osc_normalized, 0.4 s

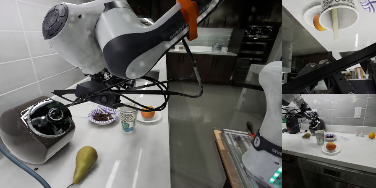R 555 4 216, -9 -76 -64, 99 -14 4, 51. Camera 368 491 422, 22 -89 -40, -97 -26 4

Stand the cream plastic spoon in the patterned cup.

[0.003, 0.016, 0.041, -0.002, 0.006, -0.004, -0.12]
